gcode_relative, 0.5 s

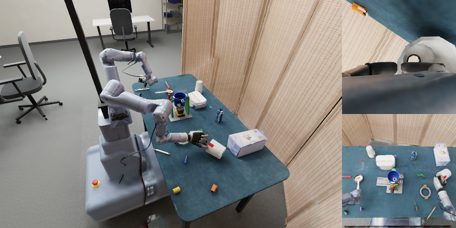R 469 -409 79, 37 -88 -29, 73 47 -49, 5, tips -5 112 100, -24 123 130, -28 82 82, -48 88 81, -64 89 70. L 245 501 39, -29 1 -96, 7 100 0, 25, tips -17 107 106, -2 129 134, 8 89 66, 27 85 67, 45 85 61. Camera 66 -923 873, 24 73 -65, 95 -32 -1

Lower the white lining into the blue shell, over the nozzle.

T1 G91 G1 X-9.8 Y72.4 Z64.8 A15.5 B8.8 C0.7 S0.0
T2 G91 G1 X0.0 Y0.0 Z0.0 A0.0 B0.0 C0.0 S31.9
